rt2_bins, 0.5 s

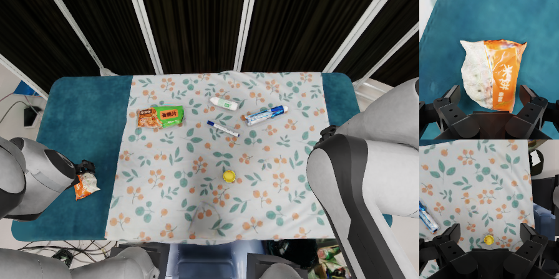R 332 -256 324, 1 2 -100, -100 4 -1, 85. L 286 514 19, -1 -2 -100, -58 82 -1, 85. Camera 154 2 881, 37 4 -93, 10 -99 0

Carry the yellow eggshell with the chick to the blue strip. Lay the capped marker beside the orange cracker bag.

0 128 128 128 128 128 128 0 137 135 170 128 128 128 1
